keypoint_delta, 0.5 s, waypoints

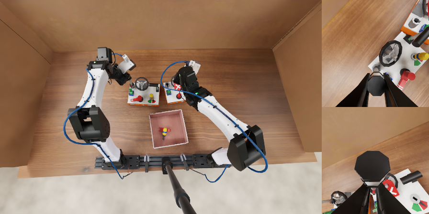R 111 681 414, -7 54 84, 90 39 -17, 11. L -179 733 416, 37 86 34, 67 1 -75, 23. Camera 899, 0 95 31, 100 0 0

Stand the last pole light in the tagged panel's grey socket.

R452560500486491501470469518 L500500500484500517516500483
